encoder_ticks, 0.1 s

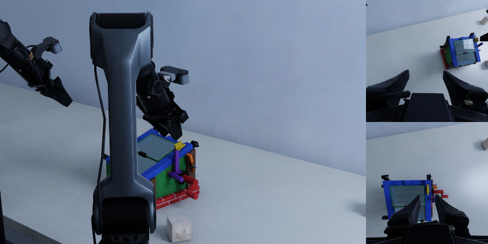R joints 44 101 -72 -27 52 65, 346 -97 163, 47 -8 -88, -16 -99 0, 36. L joints -13 66 -39 -16 29 20, 285 206 205, 60 -25 -76, -37 -93 2, 85. Camera -577 -894 577, 73 61 -31, 64 -77 0
2553,3195,1227,1740,2640,2790,36,1896,2799,1603,1869,2381,2275,85

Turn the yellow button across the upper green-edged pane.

2554,3195,1226,1740,2640,2790,35,1908,2799,1599,1861,2371,2291,85
